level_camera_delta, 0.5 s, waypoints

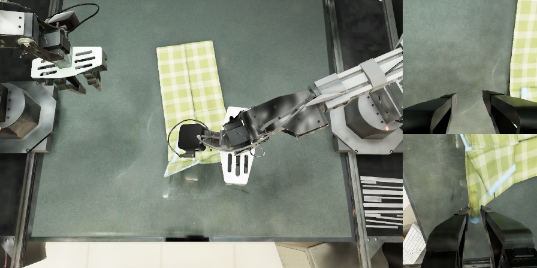R 66 697 148, -9 100 1, 7 0 100, 12. L -254 684 306, 18 98 0, 97 -18 13, 30. Camera 862, 0 96 28, 100 0 0

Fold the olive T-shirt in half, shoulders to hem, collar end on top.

R484418614485488492488 L489506501502502501501
